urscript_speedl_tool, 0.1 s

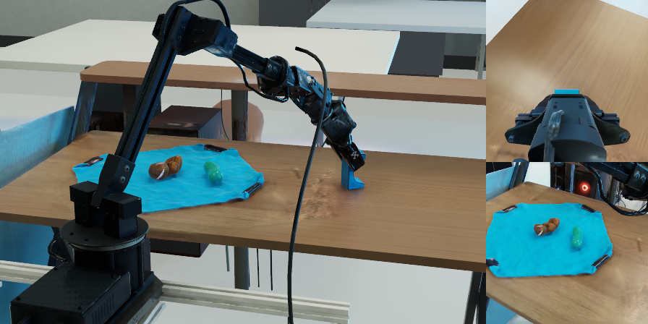R 180 403 1198, 57 80 18, 28 2 -96, 30. Camera 453, 0 32 95, 100 0 0

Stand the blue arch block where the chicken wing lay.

speedl(in_tool([0.046, -0.004, -0.051, 0.04, 0.03, 0.01]), a=5)
rq_move(198)
